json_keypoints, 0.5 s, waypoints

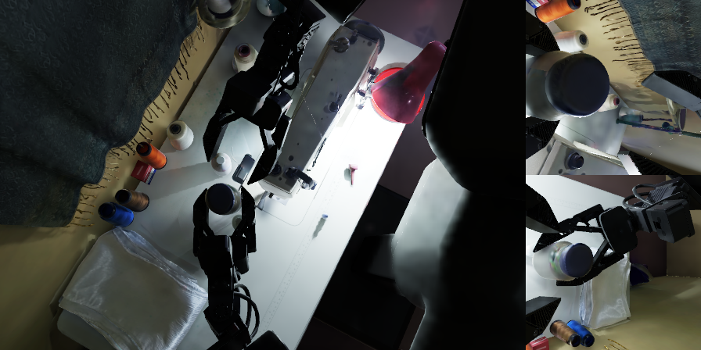R 289 57 333, 4 73 -68, 100 -5 0, 73. L 293 91 234, 46 -75 -48, -85 -53 1, 64. Camera 179 149 1000, 8 -16 -98, -88 -47 0
{"right": {"points": [284.0, -31.2, 414.4, 241.9, 59.4, 333.1, 335.2, 54.6, 333.1]}, "left": {"points": [237.5, 180.3, 291.8, 257.3, 68.4, 234.6, 328.5, 113.3, 233.5]}}

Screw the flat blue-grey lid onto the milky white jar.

{"right": {"points": [219.1, -17.2, 403.0, 157.1, 40.0, 305.6, 248.5, 60.1, 304.3]}, "left": {"points": [184.4, 181.3, 251.1, 215.0, 84.9, 182.8, 252.4, 107.8, 181.4]}}
